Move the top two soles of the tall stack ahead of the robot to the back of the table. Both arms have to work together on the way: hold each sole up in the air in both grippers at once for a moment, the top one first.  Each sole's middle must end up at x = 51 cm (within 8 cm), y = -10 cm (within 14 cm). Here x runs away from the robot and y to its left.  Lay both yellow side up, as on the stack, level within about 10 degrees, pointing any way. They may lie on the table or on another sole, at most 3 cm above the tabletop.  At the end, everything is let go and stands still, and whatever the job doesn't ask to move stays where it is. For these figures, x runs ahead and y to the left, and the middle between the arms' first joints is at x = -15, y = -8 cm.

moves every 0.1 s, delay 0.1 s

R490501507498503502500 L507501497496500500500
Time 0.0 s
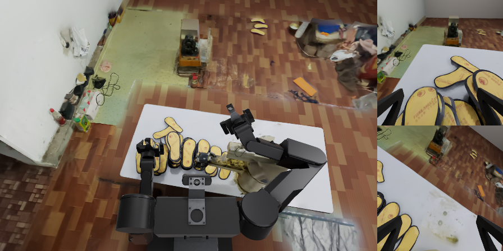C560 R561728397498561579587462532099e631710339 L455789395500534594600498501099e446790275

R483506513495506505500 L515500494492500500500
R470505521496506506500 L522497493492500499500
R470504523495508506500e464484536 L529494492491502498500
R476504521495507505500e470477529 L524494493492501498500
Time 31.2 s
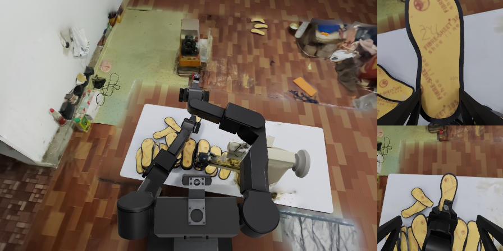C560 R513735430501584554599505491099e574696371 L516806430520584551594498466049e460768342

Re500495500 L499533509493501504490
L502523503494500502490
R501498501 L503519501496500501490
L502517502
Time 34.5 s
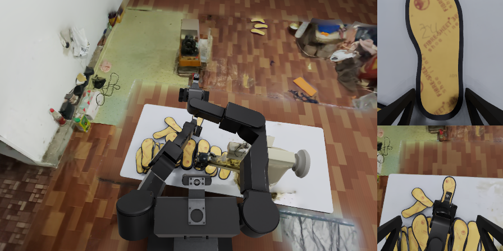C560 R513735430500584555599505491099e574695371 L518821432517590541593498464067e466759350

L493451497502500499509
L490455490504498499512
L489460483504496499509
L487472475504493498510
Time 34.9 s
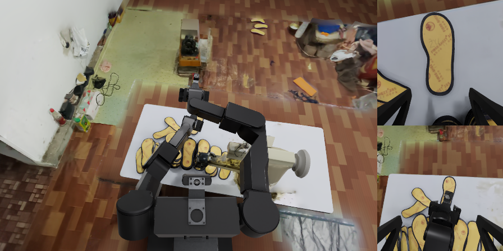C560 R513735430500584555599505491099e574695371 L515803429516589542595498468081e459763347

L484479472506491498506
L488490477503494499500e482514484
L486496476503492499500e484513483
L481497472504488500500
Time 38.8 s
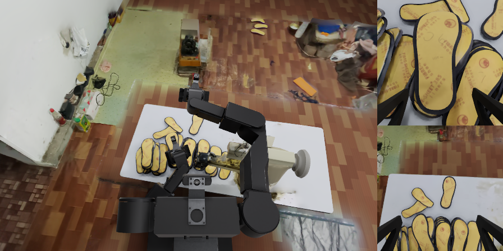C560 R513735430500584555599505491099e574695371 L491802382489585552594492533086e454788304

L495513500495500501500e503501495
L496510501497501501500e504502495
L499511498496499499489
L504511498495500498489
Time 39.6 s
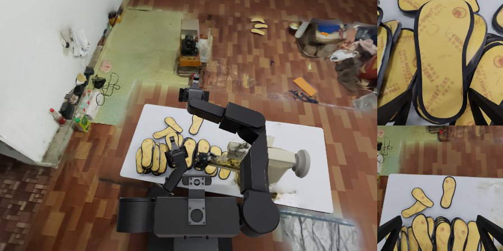C560 R513735430500584555599505491099e574695371 L489807382488588546595496532075e454789303

L502502500
L502502501
L501502501
hold
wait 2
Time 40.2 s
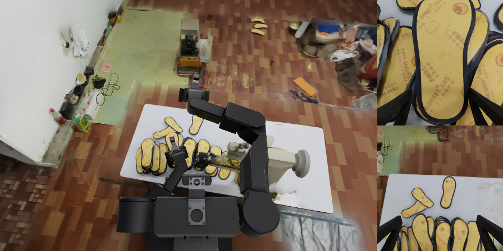C560 R513735430500584555599505491099e574695371 L489808382488588546595496532075e454789303

L501500500500500499470
L501500500500500500469
L500499500500500500482
L500499500501500500492
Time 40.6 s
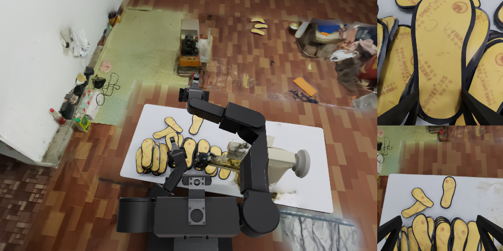C560 R513735430500584555599505491099e574695371 L489809382489589545595495532053e454789303

L500499500501499500493
L500499500500500500493
L502490502504500501490
L502482503509500502490
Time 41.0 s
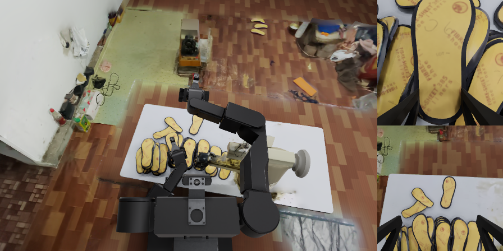C560 R513735430500584555599505491099e574695371 L489808382488588546594496533053e454789303

L508472508513503502490
L514463513516505503490
L519459518517507503490e509498509
L523456524518509502490e510497514
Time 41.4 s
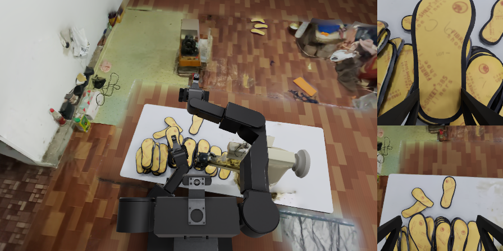C560 R513735430500584555599505491099e574695371 L492798387486577562596496526052e455788305

L524451528519509501490
L524452528518509502490
L524454526518509502490
L526456526517510502490
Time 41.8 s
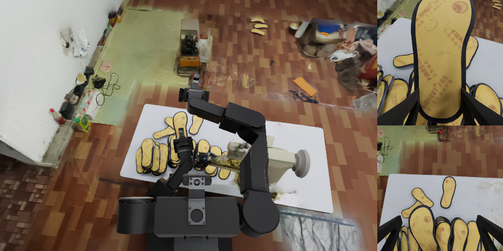C560 R513735430500584555599505491099e574695371 L501779398493558581599494513052e458786313

L523456524516510502490
L521455524516509502490
L517457517512506502490e498484530
L514460512509505502490e498483530
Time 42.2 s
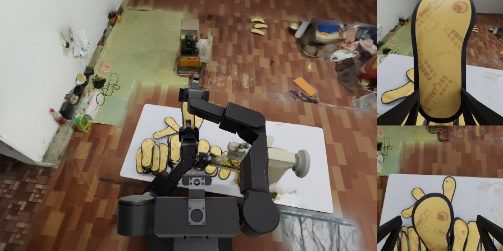C560 R513735430500584555599505491099e574695371 L509762407502539592600496500052e458782322

L509464508506504501490
L502472503502501500490
L500482500
L500488500503500500490
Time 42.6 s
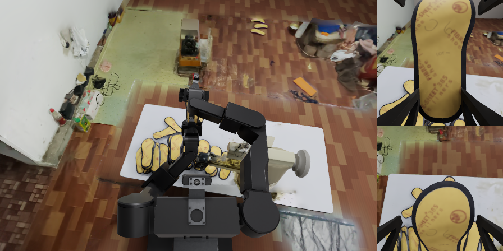C560 R513735430500584555599505491099e574695371 L512753410504536593600497497052e459778330

L500495500
L500495500
L500495499
L500495500
L500496500
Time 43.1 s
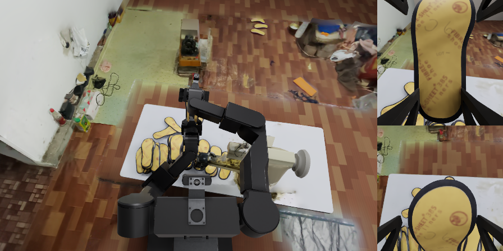C560 R513735430500584555599505491099e574695371 L512752410504536593600497497052e459777330

L500497500
L500498500
hold
hold
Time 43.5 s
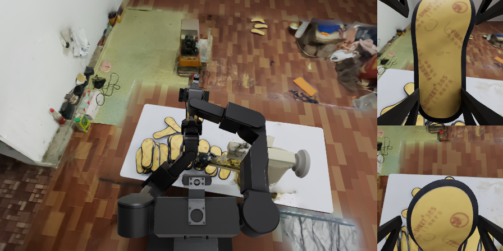C560 R513735430500584555599505491099e574695371 L512751410504535593600497497052e459777330

hold
R500500501500500500465
R500500500500500500465
R500500500500500500479
R500500500500500500494
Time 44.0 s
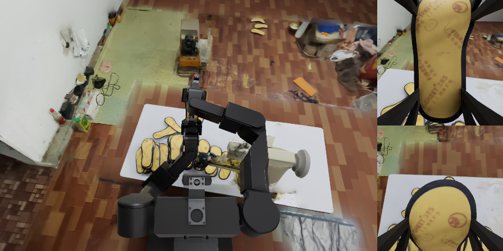C560 R513735430501584555599506490070e574695371 L512751410504535593600497497052e459777330

R500500500500500500494
R499500500500500500494
R500500500500500500504
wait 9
R500500500500500500514
R500500500500500500514
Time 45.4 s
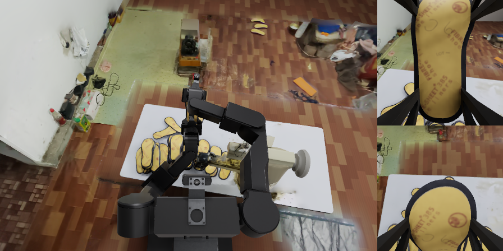C560 R513735430501584555599506490074e574695371 L512751410504535593600497497052e459777330

R500500500500500500510
hold
hold
hold
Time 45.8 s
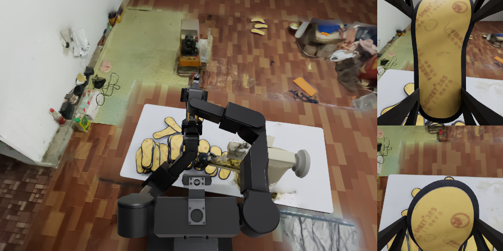C560 R513735430501584555599506490083e574695371 L512751409504535593600497496052e459777330

hold
R500500500500500500517 L499514503496501500490
R500500500500500500517 L499527505493502501490
R500500500500500500509 L497537510490501503490
L495543514487501503490
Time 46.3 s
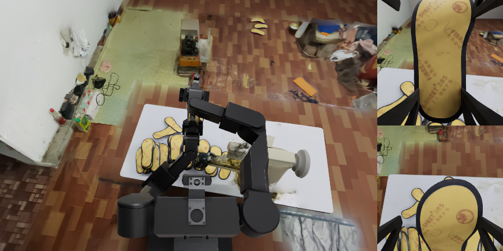C560 R513735430501584555599506490099e574695371 L515756410509541591600496492052e458777330

L492541516488500503490
L490539517489500504490
L493539519488501504490e492492510
L492538522488500504490e493490513
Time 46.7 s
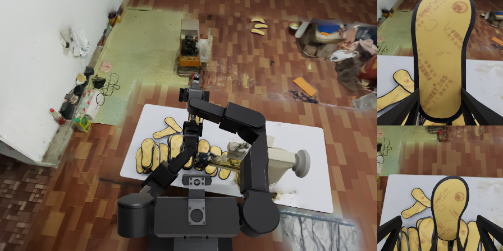C560 R513735430501584555599506490099e574695371 L515772415511556582599496489052e457776331

L491526516492500504490
L494529513492500503490
L497535514489501502490
L495540519487500503490
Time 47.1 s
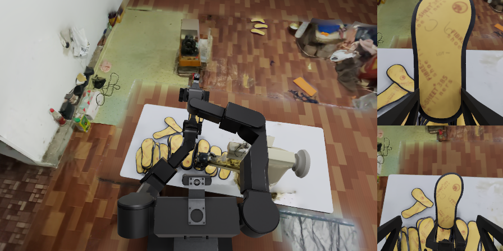C560 R513735430501584555599506490099e574695371 L514782421511566574599498486052e457773335

L496527514492500502490
L501527511492500502490
L504534511490501501490
L505538515489501502490
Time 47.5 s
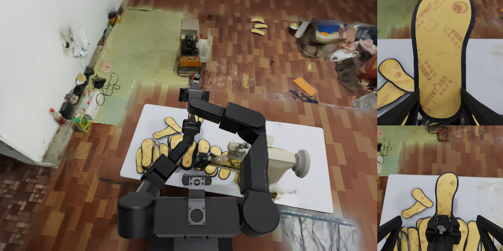C560 R513735430501584555599506490099e574695371 L515793426512574566599499484052e458771339

L499529510492500502490e504489513
L499530507492500502490e504489512
L500535508493501503490
L498540509491500503490
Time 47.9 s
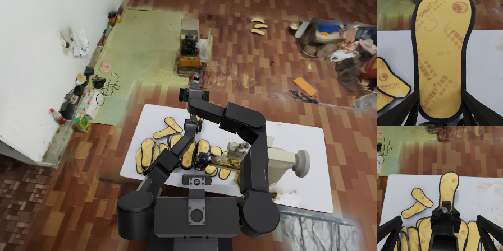C560 R513735430501584555599506490099e574695371 L516803431512580559598498483052e462767343

L500533503492500502490
L500526502495500501490
L498524502497499501490
L499522501496499501490
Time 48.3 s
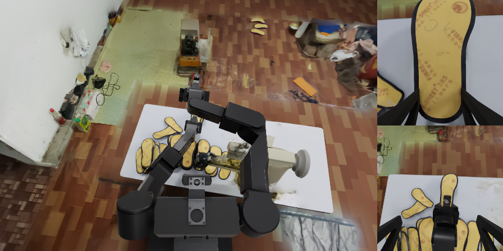C560 R513735430501584555599506490099e574695371 L517813433510583555598500482052e465764346

L500520499496500500490
L498516500
L498513500e501493506
L500512499e502493507
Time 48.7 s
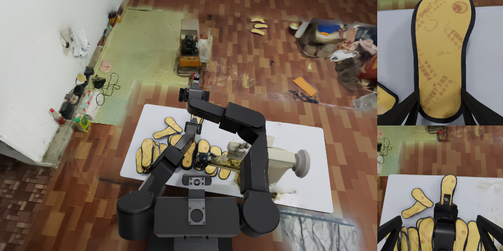C560 R513735430501584555599506490099e574695371 L518819432513585551598496483052e467763347

L496509502499501504490
L495511500
L498512499
L502509498
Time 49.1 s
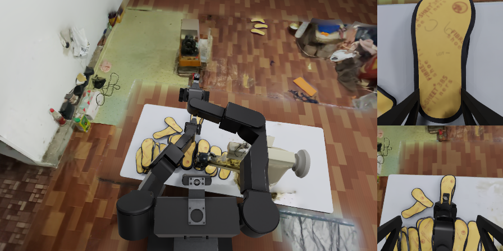C560 R513735430501584555599506490099e574695371 L517822433510585552598499482052e468761349

L502505498
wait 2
L500502499
L500502499
L500502500
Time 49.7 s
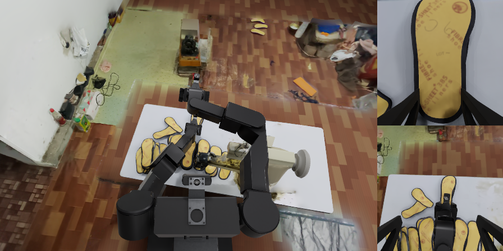C560 R513735430501584555599506490099e574695371 L517823433510586551598499482052e469760349

hold
hold
hold
hold
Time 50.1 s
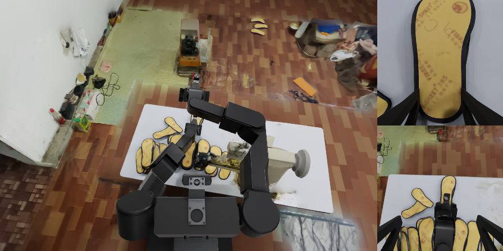C560 R513735430501584555599506490099e574695371 L517823433510586551598499482052e469760349

L500500499500500499520
L500500499500500500520
L499501499500500500515
L498502499
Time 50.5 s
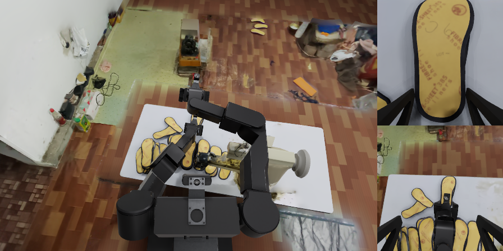C560 R513735430501584555599506490099e574695371 L517823433510586550598499482070e469760349

L498501499
L498501500
hold
L499490499
L499479498
L498463498502500499505
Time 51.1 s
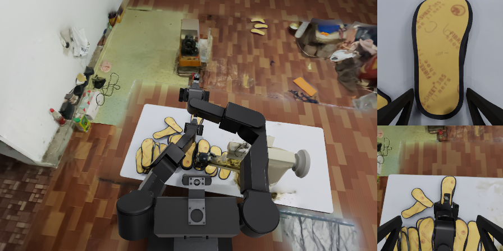C560 R513735430501584555599506490099e574695371 L518819433511586550598498483070e467761349

L494457494502501500505
L494456489503502500509
L495455488503501499507
L497462488503501499508
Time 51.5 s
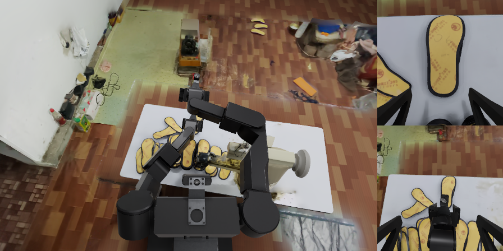C560 R513735430501584555599506490099e574695371 L515802429510587549599498483079e460762348

L497468490503502500505
L498484493
L497495498
L497502498
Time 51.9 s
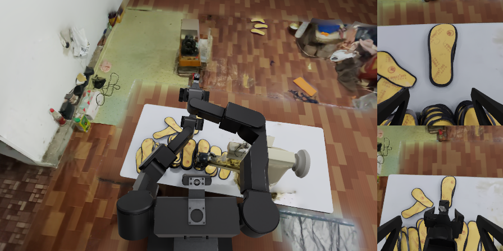C560 R513735430501584555599506490099e574695371 L515794427512585551598497481083e456762348

L496504498
L496504499
L497503499
L497502499
L499501499
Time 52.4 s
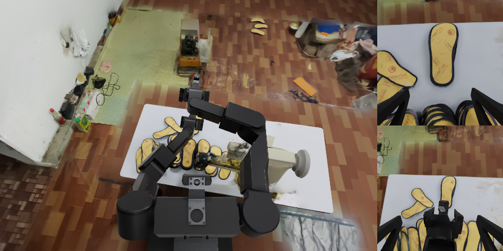C560 R513735430501584555599506490099e574695371 L514794427511585551598498481083e456762347

hold
hold
hold
hold
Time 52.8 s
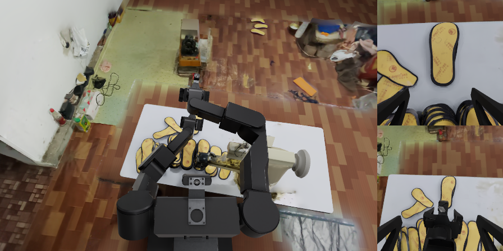C560 R513735430501584555599506490099e574695371 L514794426511585551598498482083e456762347

hold
hold
hold
hold
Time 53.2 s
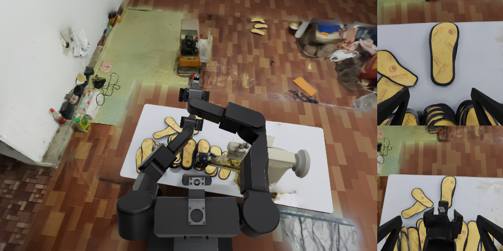C560 R513735430501584555599506490099e574695371 L514794426511585551598498481083e456762347

hold
hold
hold
hold
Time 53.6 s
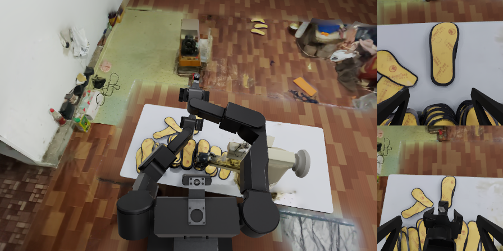C560 R513735430501584555599506490099e574695371 L514794426511585551598498482083e456762347

done
